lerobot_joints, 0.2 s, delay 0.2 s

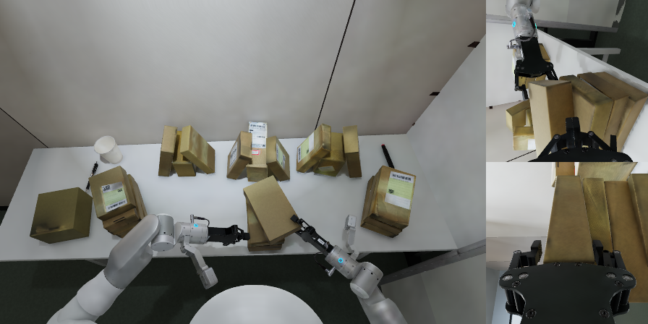R joints -25 41 -2 -120 125 28 3, 380 -125 156, 66 75 0, -1 0 -100, 60. L joints -28 55 35 -119 10 -30 -50, 330 30 176, 9 -87 -49, -23 46 -86, 0. Camera 105 -3 1030, 50 5 -87, 2 -100 -4
{"right_j1.pos": -25.4, "right_j2.pos": 41.2, "right_j3.pos": -1.6, "right_j4.pos": -120.1, "right_j5.pos": 124.9, "right_j6.pos": 28.5, "right_j7.pos": 2.9, "right_grip.pos": 84, "left_j1.pos": -27.6, "left_j2.pos": 55.5, "left_j3.pos": 35.0, "left_j4.pos": -119.5, "left_j5.pos": 10.0, "left_j6.pos": -30.2, "left_j7.pos": -50.0, "left_grip.pos": 0}

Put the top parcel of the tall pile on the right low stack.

{"right_j1.pos": -25.4, "right_j2.pos": 41.0, "right_j3.pos": -1.7, "right_j4.pos": -120.0, "right_j5.pos": 124.7, "right_j6.pos": 28.2, "right_j7.pos": 2.8, "right_grip.pos": 5, "left_j1.pos": -27.6, "left_j2.pos": 55.5, "left_j3.pos": 35.0, "left_j4.pos": -119.5, "left_j5.pos": 10.0, "left_j6.pos": -30.3, "left_j7.pos": -50.0, "left_grip.pos": 0}
